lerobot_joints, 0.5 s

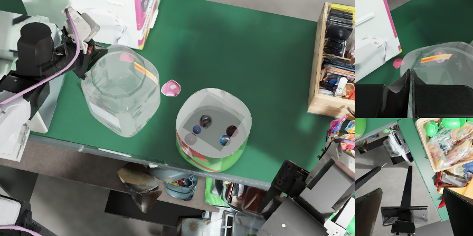R joints -11 84 112 -87 -5 -9, 273 -275 329, 51 -1 -86, -2 -100 1, 87. L joints 16 79 50 6 31 12, 413 261 208, 91 -28 -32, -30 -95 -1, 1. Camera -52 -225 1336, 34 21 -92, 53 -85 0
{"right_j1.pos": -11.4, "right_j2.pos": 84.3, "right_j3.pos": 111.5, "right_j4.pos": -86.7, "right_j5.pos": -5.1, "right_j6.pos": -9.3, "right_grip.pos": 100, "left_j1.pos": 15.6, "left_j2.pos": 78.6, "left_j3.pos": 50.2, "left_j4.pos": 6.4, "left_j5.pos": 31.1, "left_j6.pos": 12.1, "left_grip.pos": 1}

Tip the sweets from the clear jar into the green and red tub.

{"right_j1.pos": -11.4, "right_j2.pos": 84.3, "right_j3.pos": 111.5, "right_j4.pos": -86.7, "right_j5.pos": -5.1, "right_j6.pos": -9.3, "right_grip.pos": 100, "left_j1.pos": 15.6, "left_j2.pos": 78.6, "left_j3.pos": 50.2, "left_j4.pos": 6.4, "left_j5.pos": 33.3, "left_j6.pos": 11.9, "left_grip.pos": 0}
